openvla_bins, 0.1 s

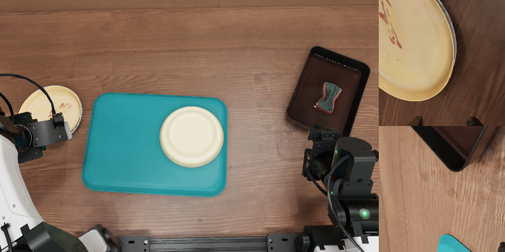R 289 32 759, -2 -51 86, 3 86 51, 69. L -366 29 769, -8 2 100, 28 96 0, 27. Camera 900, -1 -33 -94

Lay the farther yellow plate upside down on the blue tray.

128 128 128 128 128 128 190 128 128 130 129 128 128 70
